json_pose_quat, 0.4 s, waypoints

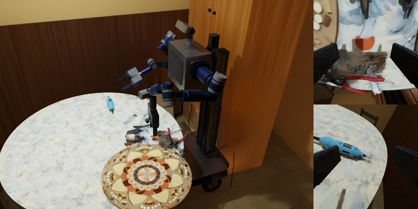R 383 -401 129, 92 -2 -38, 11 -95 30, 86. L 306 160 72, -1 -1 -100, -13 -99 1, 86. Camera 789 1534 1275, -29 -77 -56, -94 35 0
{"right": {"position": [0.383, -0.401, 0.129], "rotation": [0.097, 0.821, 0.132, 0.546], "gripper": 0.086}, "left": {"position": [0.306, 0.160, 0.072], "rotation": [0.006, 0.998, -0.068, -0.006], "gripper": 0.086}}

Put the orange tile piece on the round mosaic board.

{"right": {"position": [0.383, -0.403, 0.128]}, "left": {"position": [0.307, 0.157, 0.073], "rotation": [0.000, 0.996, -0.090, -0.002]}}
